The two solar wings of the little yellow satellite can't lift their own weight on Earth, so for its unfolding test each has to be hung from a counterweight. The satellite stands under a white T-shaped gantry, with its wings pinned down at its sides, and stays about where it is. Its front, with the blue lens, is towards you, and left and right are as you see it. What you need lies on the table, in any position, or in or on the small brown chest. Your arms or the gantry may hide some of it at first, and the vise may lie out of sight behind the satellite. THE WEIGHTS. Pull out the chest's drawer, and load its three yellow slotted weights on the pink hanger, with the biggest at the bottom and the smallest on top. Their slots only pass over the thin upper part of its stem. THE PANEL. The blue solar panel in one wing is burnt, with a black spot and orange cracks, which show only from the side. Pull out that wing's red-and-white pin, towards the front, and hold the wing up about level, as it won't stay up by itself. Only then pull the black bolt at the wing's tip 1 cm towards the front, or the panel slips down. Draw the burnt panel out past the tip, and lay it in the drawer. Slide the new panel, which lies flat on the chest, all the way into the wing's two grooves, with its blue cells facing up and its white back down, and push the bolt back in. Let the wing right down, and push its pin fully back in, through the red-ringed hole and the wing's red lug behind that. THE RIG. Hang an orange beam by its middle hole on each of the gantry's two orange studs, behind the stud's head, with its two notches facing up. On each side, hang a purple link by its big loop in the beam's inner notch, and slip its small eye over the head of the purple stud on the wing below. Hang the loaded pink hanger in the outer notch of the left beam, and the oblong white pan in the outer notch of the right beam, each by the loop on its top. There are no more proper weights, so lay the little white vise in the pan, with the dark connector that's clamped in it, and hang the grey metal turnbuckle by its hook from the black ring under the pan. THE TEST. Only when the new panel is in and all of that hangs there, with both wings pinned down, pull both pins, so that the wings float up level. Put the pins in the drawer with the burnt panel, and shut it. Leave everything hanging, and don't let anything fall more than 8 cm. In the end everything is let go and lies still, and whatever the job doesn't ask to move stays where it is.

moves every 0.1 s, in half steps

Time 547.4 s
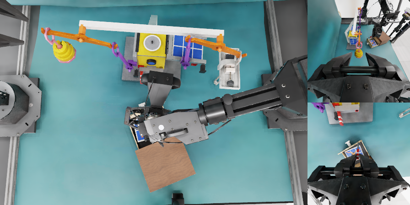C579 R503671273503597524599501486007 L428619311586551496497498400049

R494496482488500503494
R495498481488498503494
R497498485490498500494
R497496490494498501494
R497496495
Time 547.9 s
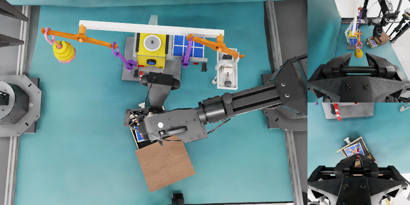C579 R503671270503598519599500486007 L428619311586551496497498400049

R494496495
R495496496
R495494496
R495494496
R495494496
R495494496
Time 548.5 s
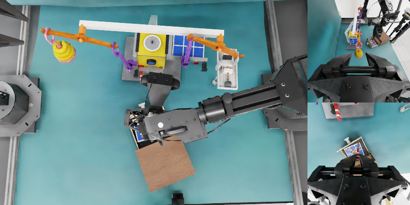C579 R503671270503598519599500486007 L428619311586551496497498400049

R495496496
R497496498
R497496498
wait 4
R500518500
R502534501500502500494
R504536501
